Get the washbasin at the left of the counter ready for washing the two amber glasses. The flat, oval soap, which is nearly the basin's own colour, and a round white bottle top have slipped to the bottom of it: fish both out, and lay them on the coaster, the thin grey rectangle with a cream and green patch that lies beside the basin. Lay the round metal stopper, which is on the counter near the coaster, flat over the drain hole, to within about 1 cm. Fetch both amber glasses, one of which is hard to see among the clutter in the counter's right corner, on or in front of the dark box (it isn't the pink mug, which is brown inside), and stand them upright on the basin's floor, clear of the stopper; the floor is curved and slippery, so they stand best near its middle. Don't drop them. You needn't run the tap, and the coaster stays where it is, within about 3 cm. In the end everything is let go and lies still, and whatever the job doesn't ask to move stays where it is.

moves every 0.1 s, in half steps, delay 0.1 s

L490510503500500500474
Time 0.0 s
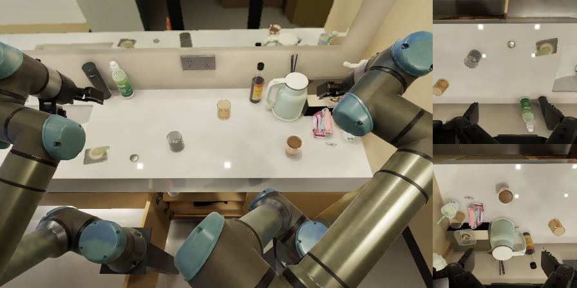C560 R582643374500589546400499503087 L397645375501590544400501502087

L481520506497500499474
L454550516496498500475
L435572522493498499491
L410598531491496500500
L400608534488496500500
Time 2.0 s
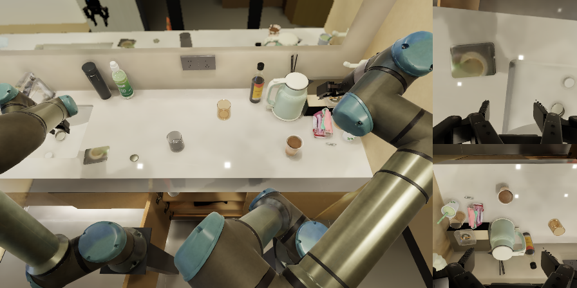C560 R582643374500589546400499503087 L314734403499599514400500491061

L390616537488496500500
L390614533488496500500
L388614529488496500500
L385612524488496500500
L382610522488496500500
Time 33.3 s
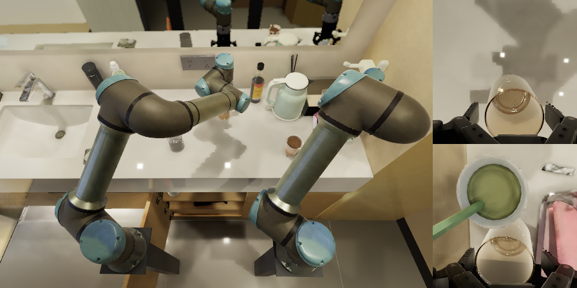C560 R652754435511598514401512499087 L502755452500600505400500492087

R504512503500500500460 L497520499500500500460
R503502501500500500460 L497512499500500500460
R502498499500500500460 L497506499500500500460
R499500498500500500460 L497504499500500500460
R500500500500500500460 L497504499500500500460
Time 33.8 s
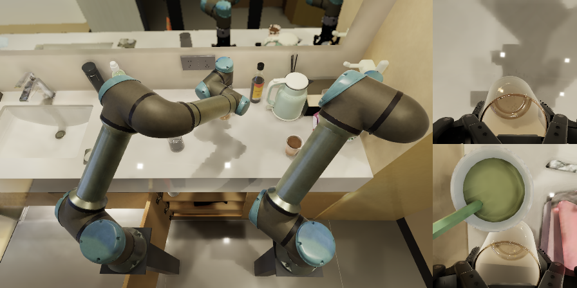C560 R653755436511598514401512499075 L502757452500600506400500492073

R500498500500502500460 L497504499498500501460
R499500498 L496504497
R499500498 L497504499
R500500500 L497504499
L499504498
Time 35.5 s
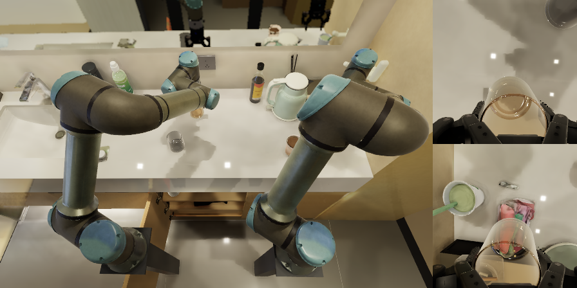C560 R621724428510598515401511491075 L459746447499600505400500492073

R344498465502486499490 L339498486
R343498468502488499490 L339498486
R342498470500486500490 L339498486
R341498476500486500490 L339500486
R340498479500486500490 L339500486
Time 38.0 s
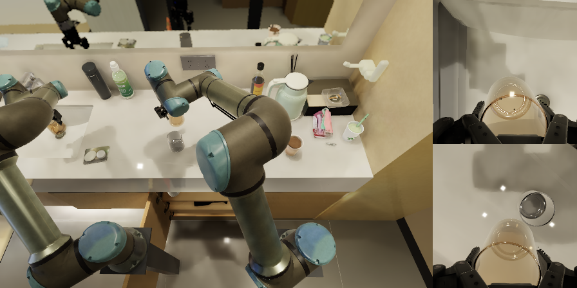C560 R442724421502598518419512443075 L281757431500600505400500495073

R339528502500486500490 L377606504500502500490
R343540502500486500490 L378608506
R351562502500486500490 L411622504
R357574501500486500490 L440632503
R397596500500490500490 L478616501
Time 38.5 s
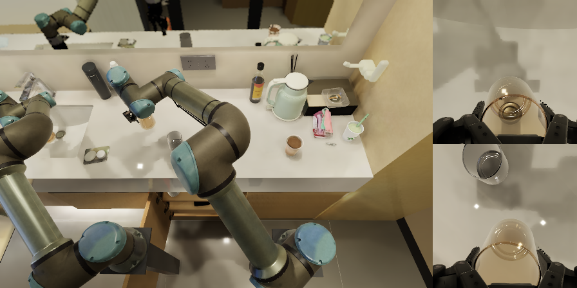C560 R403734422500598518426512434075 L255785432500600505400500496073

R434606500 L488588502
R477590499 L498552501
R488562500 L498536501
R497528499 L498516501
R500516500 L498506501
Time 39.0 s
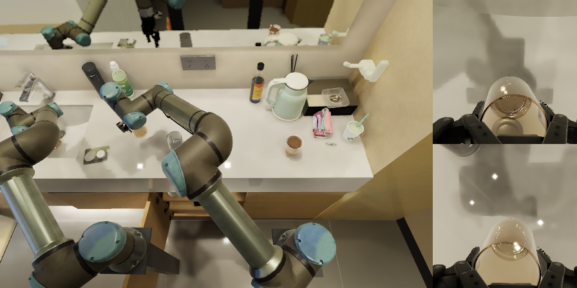C560 R395751422499598518427512432075 L253798432500600505400500496073

hold
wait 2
R500508500 L501504497
R500518500 L501506497
R500522500 L501506497500500500515
R500520500 L501508497500500500515
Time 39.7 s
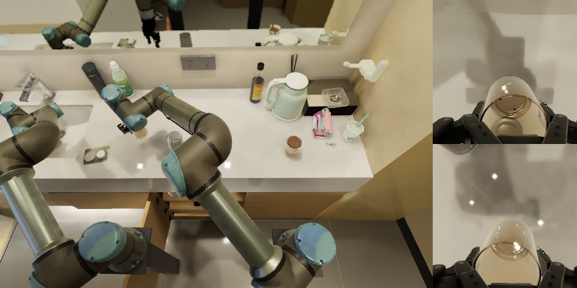C560 R395753422499598518427512432075 L253798432500600506400500496073

R500512500 L501506497499500498515
R500508500 L499504498499500498511
R500506500500500500514 L499484503
R500506500500500500512 L501472502
R500504500500500500512 L501430502
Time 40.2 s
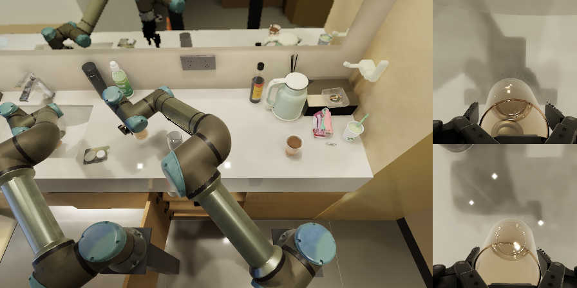C560 R395755422499598518427512432078 L253798431501600505400501496087

R502502499500500500508 L499398503
R502488499 L530376501
R502472499 L562374500
R500428500 L605394497
R499396503 L623410499
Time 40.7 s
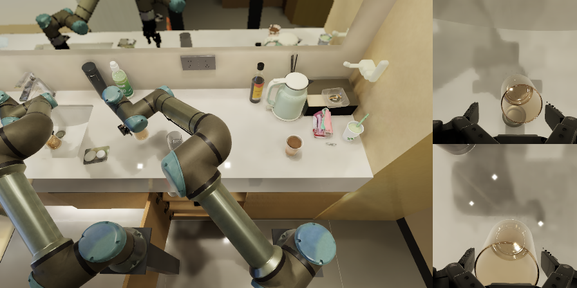C560 R396752422500598517427512432087 L263774431501600505400501496087

R529376495504504503500 L639430496
R559376488506506506500 L640430498501498502500
R604398477509512509500 L643436494
R621420475509514511500 L645440493
R640444468509516513500 L646444492
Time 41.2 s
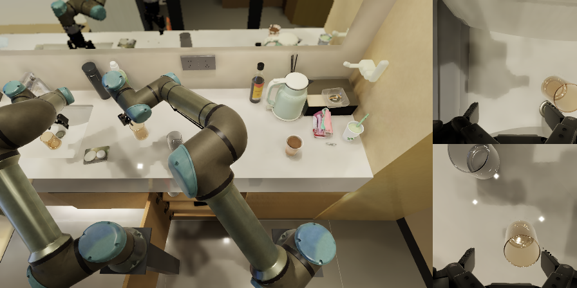C560 R411729418497598522423511437087 L295761428500600505400500495087

R643444469509516513500 L649446493
R646454467511516512500 L650448490500498500500
R646460467511518512500 L650450490
R649472468511518512500 L648450491
R651474467512516514500 L648450491
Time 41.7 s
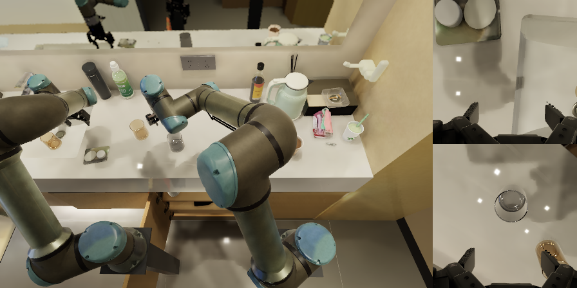C560 R444720411491595530415508449087 L328750426500600505400501494087

R652478469511516512500 L648450491503498501500
R651476467511516512500 L650450490
R652476469509516513500 L653456491
R651478467509516513500 L653462491
R638480472509514511500 L654478490
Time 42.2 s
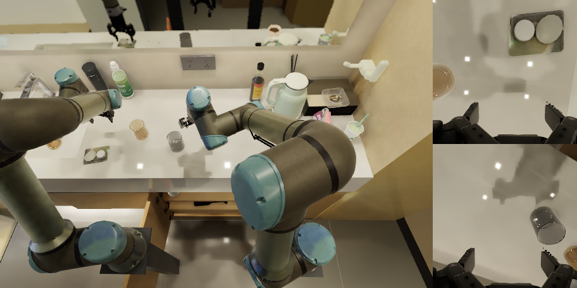C560 R478716403486591539408503460087 L362741423500600506400500493087

R621482475509514509500 L654486490
R584486483507508508500 L641498491
R558490489506506506500 L627502494
R523494496 L587504496
R509496500 L561500498
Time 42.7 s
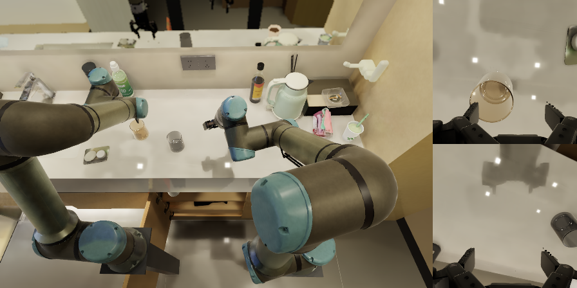C560 R497713399484588544406500467087 L392741421500600506400500493087

R500498500 L525498500
L513496502
hold
L501496502
L501496502
L501496502
hold
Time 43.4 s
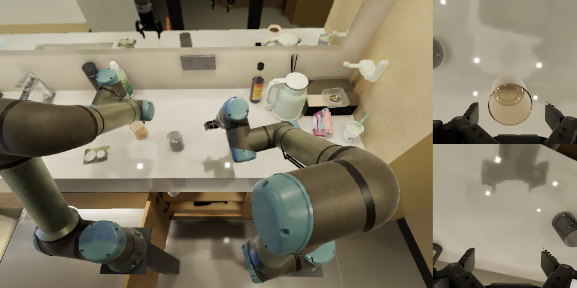C560 R497713399484588544406500467087 L395741421500600506400500493087

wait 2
L502512504
L500526504
L500550504
L499566503
L498572501
L498566501
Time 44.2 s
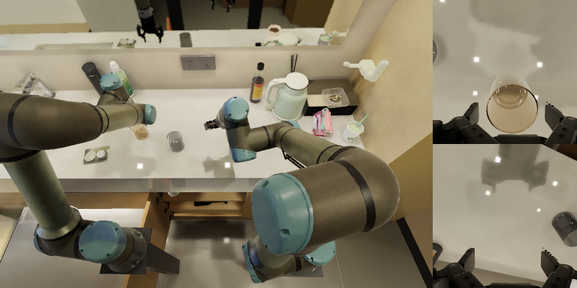C560 R497713399484588544406500467087 L396750422500600506400500493087

L498550501
L499538498
L499520498498498501460
L499510498498498501460
L499504498498498501460
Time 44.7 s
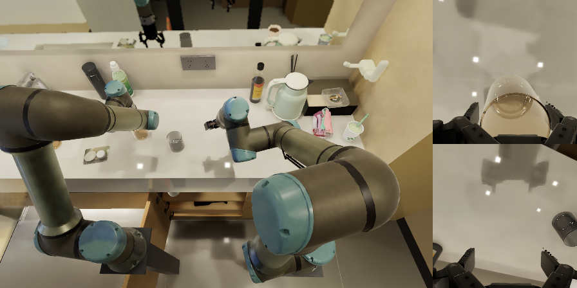C560 R497713399484588544406500467087 L395757422499600506400500492072

L499504498499500498460
L499504498500500500460
L499504498500500500460
L499504498
L500504496
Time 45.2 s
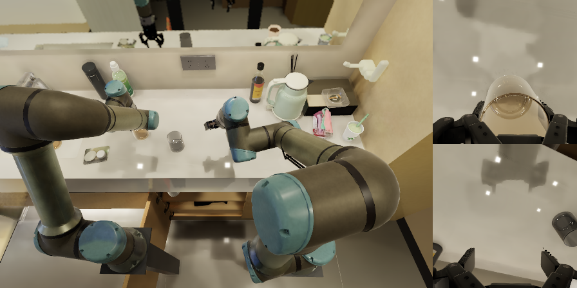C560 R497713399484588544406500467087 L395757423499600506400500492072

L500504496
L500504496
L500488496
L501474497
L482444496
L464424497
L411442492
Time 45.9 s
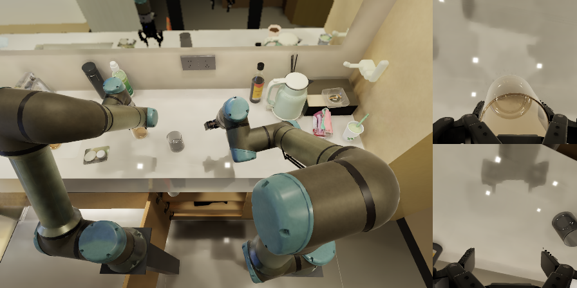C560 R497713399484588544406500467087 L393750422499600505400500492072

L377472488500502500490
L344502483
L343506481
L339510481
L342508482
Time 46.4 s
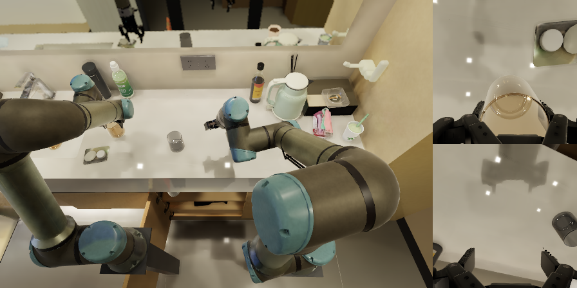C560 R497713399484588544406500467087 L361747418499600506400500493072

L340508483
L341508480499502498490
L339510481
L341510480
L342510482
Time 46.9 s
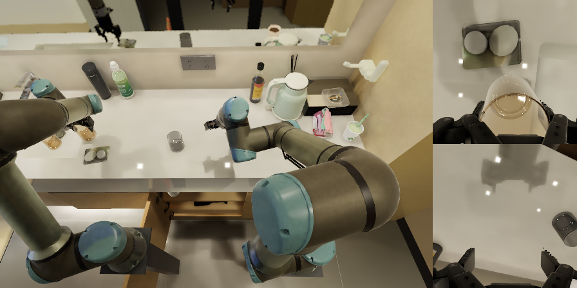C560 R497713399484588544406500467087 L329748415500600505400500494072

L341510480
L342520482500502500490
L343528484
L349548487
L353560490
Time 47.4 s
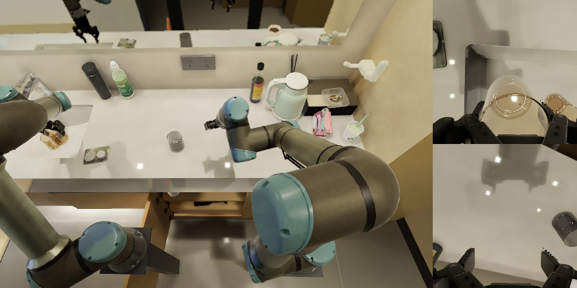C560 R497713399484588544406500467087 L290753411500600505400500495072

L364582493
L367594495
L375606498500502500490
L380608498
L414622497
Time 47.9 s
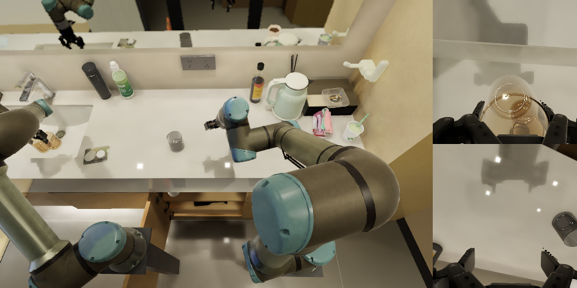C560 R497713399484588544406500467087 L260773411500600506400500496072

L443632497
L478616498
L490588499
L499556498
L499540498
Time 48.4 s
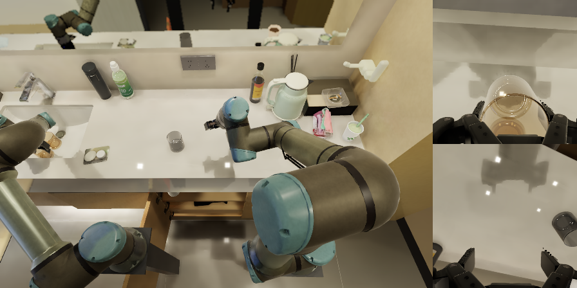C560 R497713399484588544406500467087 L253796411500600505400500496072

L500518500
L499508498
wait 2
L501504497
L501506497
L501506497500500500515
